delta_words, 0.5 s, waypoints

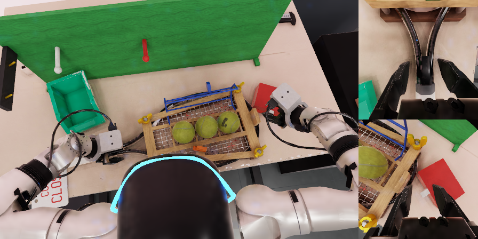R 270 614 233, -32 81 49, 74 -11 67, 41. L -182 669 122, 49 86 12, 24 0 -97, 53. Camera 692, 0 95 31, 100 0 0

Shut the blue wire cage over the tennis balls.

R left 23 up 22 away 15 tipaway 5 ccw 23 tipright 9 close 5 L right 2 tipaway 0 close 53
